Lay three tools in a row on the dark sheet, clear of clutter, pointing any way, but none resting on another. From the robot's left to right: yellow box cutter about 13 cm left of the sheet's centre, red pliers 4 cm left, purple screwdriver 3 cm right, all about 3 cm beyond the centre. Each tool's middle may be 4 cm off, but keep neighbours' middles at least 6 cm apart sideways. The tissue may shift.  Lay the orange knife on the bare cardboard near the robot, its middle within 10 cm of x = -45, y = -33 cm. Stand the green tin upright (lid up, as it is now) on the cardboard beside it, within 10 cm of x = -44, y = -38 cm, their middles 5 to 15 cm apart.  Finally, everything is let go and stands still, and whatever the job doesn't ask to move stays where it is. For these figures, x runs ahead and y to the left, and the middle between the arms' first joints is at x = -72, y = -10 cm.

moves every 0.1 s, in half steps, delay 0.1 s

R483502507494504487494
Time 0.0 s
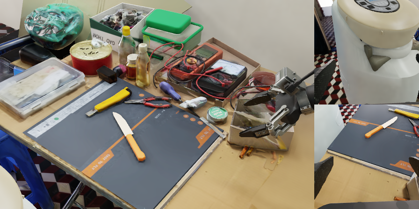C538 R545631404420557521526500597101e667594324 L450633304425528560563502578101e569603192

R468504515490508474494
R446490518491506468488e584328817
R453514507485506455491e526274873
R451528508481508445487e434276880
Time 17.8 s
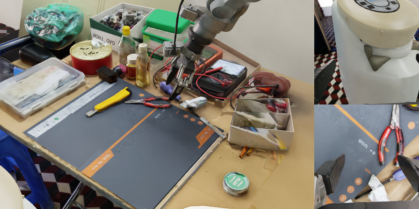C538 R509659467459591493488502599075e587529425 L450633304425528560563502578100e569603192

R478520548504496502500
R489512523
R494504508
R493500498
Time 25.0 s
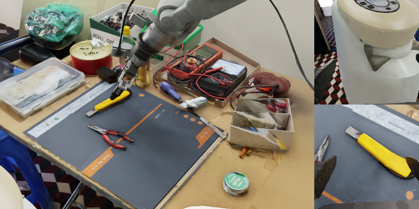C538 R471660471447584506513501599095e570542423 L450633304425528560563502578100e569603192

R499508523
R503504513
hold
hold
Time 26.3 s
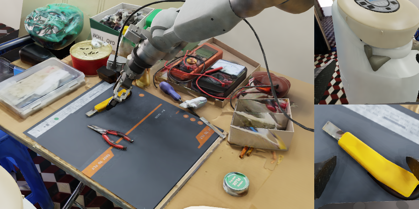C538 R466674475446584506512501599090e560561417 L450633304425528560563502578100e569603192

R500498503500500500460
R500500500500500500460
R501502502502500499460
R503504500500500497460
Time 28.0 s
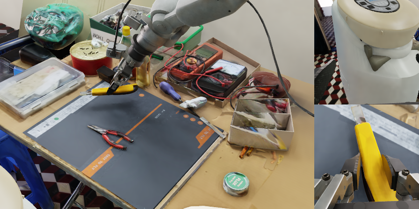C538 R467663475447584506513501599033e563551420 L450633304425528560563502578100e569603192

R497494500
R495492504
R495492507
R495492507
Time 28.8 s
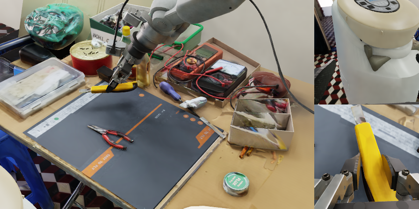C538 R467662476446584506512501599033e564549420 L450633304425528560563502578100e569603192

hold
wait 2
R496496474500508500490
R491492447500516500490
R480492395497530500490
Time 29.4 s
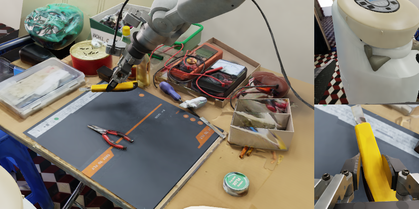C538 R467661475447584510518499598033e566547421 L450633304425528560563502578100e569603192

R475494368497544500490
R475498347493546501490
R474500352494546502490
R478506362497548500490
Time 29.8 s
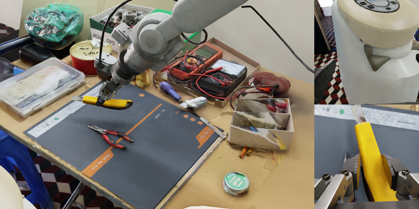C538 R463660455453583528551499586033e569540422 L450633304425528560563502578100e569603192

R474510358497546500490
R477528371497536500490e433540469
R482544391497528500490e436548466
R492558430497514500490
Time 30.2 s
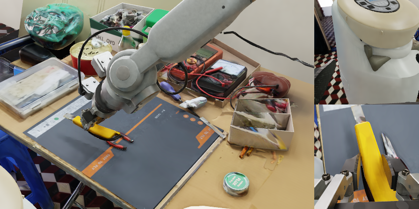C538 R459662431464583542576500565033e558545418 L450633304425528560563502578100e569603192

R493560458
R501548492
R499538493
R497518497500500500518
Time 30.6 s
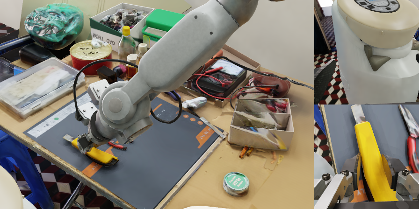C538 R458672423465584542578501562033e552552414 L450633304425528560563502578100e569603192

R499508498502500499518e489496494
R500504497500500500516e490492495
R499500498500498500505
hold
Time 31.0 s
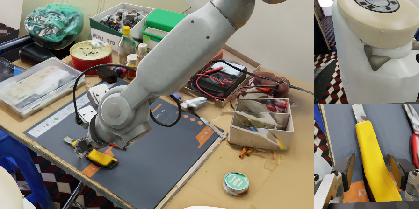C538 R457674423465584542578501562048e550553413 L450633304425528560563502578100e569603192

hold
hold
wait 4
R504478505
R509458508
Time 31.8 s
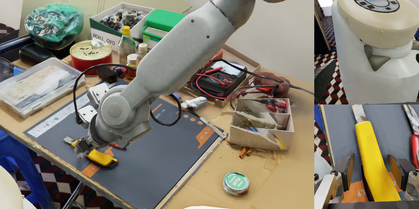C538 R458674423465584542578501563049e551551413 L450633304425528560563502578100e569603192

R528430529
R544418541499502498500
R567434564497504497500
R577456573496504498500
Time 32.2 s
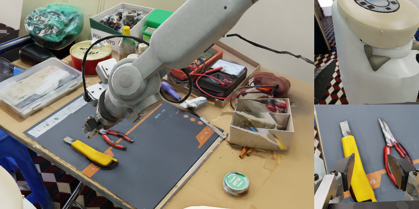C538 R464661430467585542579501562049e560543419 L450633304425528560563502578100e569603192

R592484584495506497500
R591494585495506497500e596496528
R589498584496506495495e591500522
R589500584493508495495
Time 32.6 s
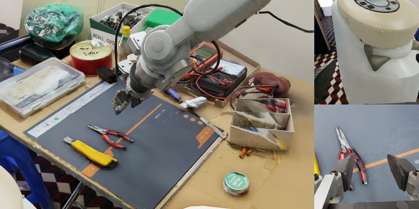C538 R483657446470587540581501559048e579538425 L450633304425528560563502578100e569603192

R587498584495508497495
R592496592497508497500
R592502590496508495500
R589506589495508497500
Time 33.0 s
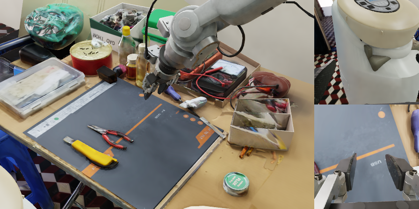C538 R501657462474589537583501556044e595537427 L450633304425528560563502578100e569603192

R576510580497506497500
R568514571
R544514547
R535516533
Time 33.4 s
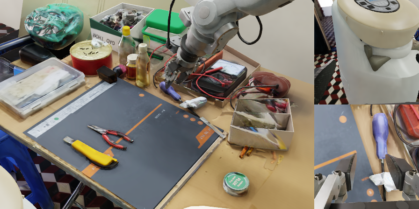C538 R514659477477591536584501553044e603538427 L450633304425528560563502578100e569603192

R516510515
R509504508
hold
hold
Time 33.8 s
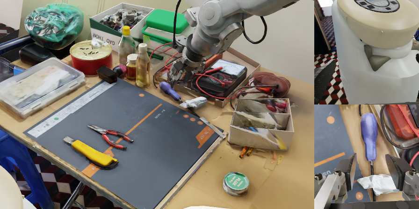C538 R517661479477591536585500553044e604539427 L450633304425528560563502578100e569603192

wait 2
R498524510499498498500
R493546517499492498500
R493556519500492500500
R497556518
R498544515
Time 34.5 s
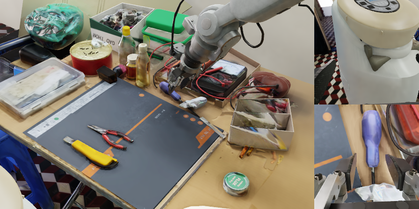C538 R516669482475591534582501557044e599542427 L450633304425528560563502578100e569603192

R495532510
R495514507500500500460
R497504503500500500460
R496498501500500500468
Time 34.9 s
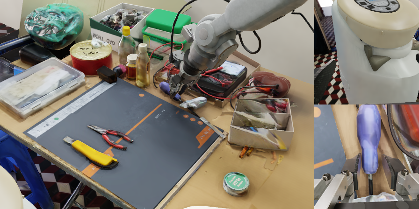C538 R516675483476591534582501557029e595545427 L450633304425528560563502578100e569603192

R496498498500500500474
R496498498500500500474
R496498498500500500474
R485480489
R477462480
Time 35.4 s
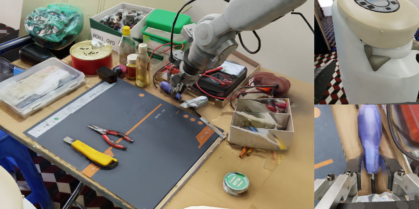C538 R516674483476591534582500557026e595544427 L450633304425528560563502578100e569603192

R459456462
R452462449
R454462450
R460460461
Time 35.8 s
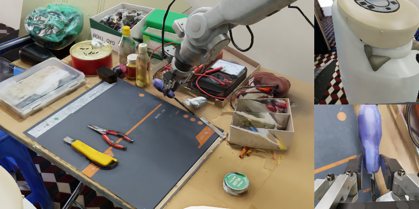C538 R509667476477591534583500556026e595541427 L450633304425528560563502578100e569603192

R479474482
R491490492
hold
hold
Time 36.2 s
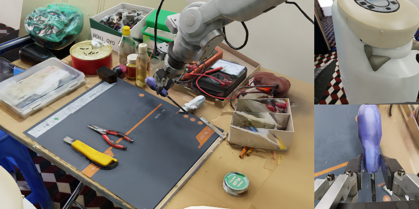C538 R505663473476591534582501557026e594539427 L450633304425528560563502578100e569603192

hold
R482494492500496500490
R464490483500490500490
R430484468501476502490
R408482461501464502490
R402492458500462500490
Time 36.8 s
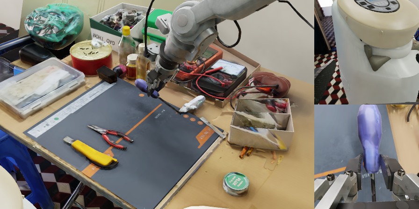C538 R496661467472591531575501567026e589539427 L450633304425528560563502578100e569603192

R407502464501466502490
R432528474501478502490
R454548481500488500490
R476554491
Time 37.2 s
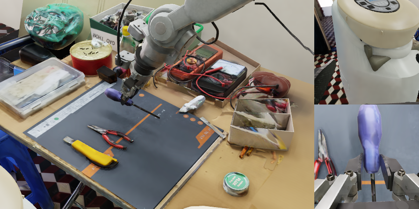C538 R479664459465591524559501581026e578540425 L450633304425528560563502578100e569603192

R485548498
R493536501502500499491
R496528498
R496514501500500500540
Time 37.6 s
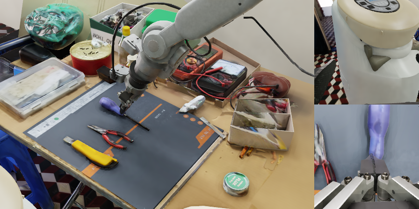C538 R476672458466591524558500582000e571545423 L450633304425528560563502578100e569603192

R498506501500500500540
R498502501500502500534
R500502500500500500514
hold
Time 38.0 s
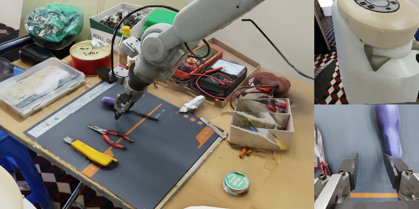C538 R476673459466591524558500581039e571546423 L450633304425528560563502578100e569603192

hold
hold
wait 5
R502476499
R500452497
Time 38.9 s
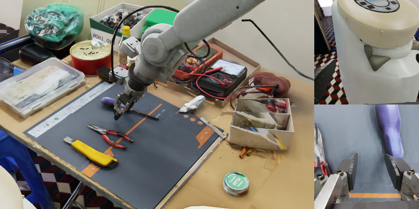C538 R476673458466591524558500582041e571546423 L450633304425528560563502578100e569603192

R502444514498492501500
R507450529498484501500
R515474548501488502500
R512492548501492502500
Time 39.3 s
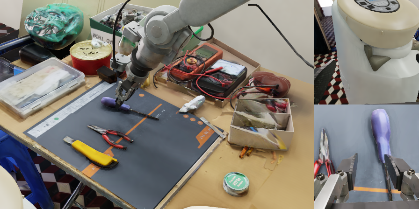C538 R477664462464591521551501586041e575541424 L450633304425528560563502578100e569603192

R510502526
R506500513e493494498
Re493492498
hold
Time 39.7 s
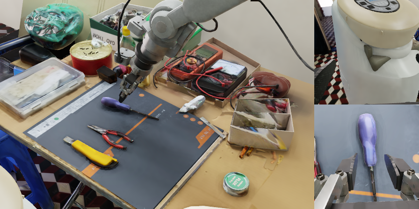C538 R479664467463591520549501587041e575541424 L450633304425528560563502578100e569603192

R496498498
R496498498
R496498498
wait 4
R497518503500496500500
R494536502500492500500
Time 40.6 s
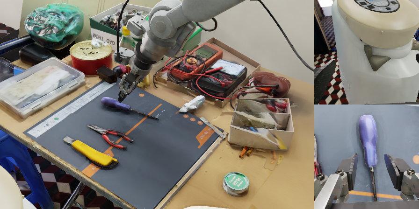C538 R478664466462591520549501587041e574541424 L450633304425528560563502578100e569603192

R500548506
R499548508
R498536507
R498526504
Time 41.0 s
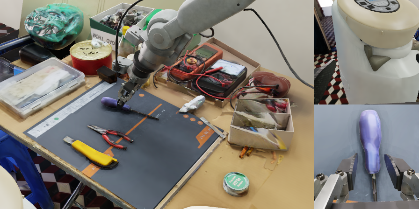C538 R476671467462591519546501589041e570545423 L450633304425528560563502578100e569603192

R498512504500500500460e482502495
R500506500500500500460e486496496
R503500503502500499471
R504500502502500499474
